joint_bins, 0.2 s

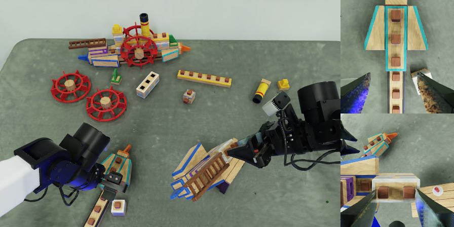R joints 7 76 67 -56 -46 -24, 277 -151 206, 18 73 -66, 68 -57 -45, 45. L joints -33 79 55 -51 -5 -13, 243 161 88, 24 -7 -97, -33 -95 -1, 57. Camera 5 -8 708, 58 0 -81, 1 -100 0

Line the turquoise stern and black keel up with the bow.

128 128 128 128 128 128 0 129 134 121 141 128 129 166
